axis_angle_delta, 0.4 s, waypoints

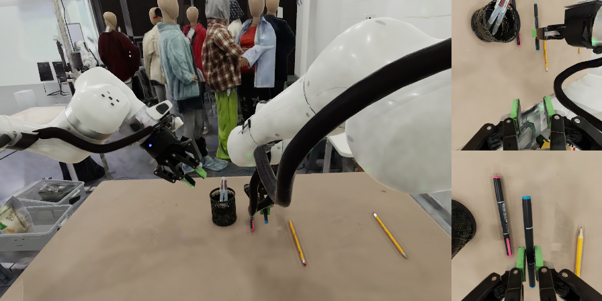R 516 -138 56, 1 5 -100, 0 -100 -5, 10. L 431 43 228, 0 -62 -79, 0 -79 62, 31. Camera -148 -82 579, 90 7 -43, 5 -100 -7

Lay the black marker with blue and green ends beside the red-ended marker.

right position: 1.8 -0.6 -2.2; rotation: -1.00 0.00 -0.04 2.9; gripper: 0.0
left position: 0.0 0.0 0.0; rotation: 0.63 0.34 -0.70 0.1; gripper: 3.0
